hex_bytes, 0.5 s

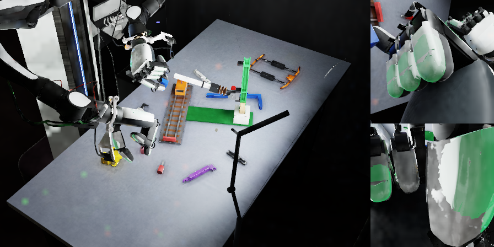R -131 909 805, 0 100 1, -90 0 -44, 32, tips 34 101 73, 35 44 78, 22 75 8, 38 73 -4, 53 71 -16. L -75 896 1099, 31 94 -11, -11 -8 -99, 19, tips 28 -95 78, 26 -49 80, 19 -74 16, 36 -73 4, 52 -73 -7. Camera 1044, 0 70 71, 100 0 0

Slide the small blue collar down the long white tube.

8008008008008008009CF80080080080080080080080080080080080080080080085174A7BC84B930881FFF800800800800800800800800800800800800800800800
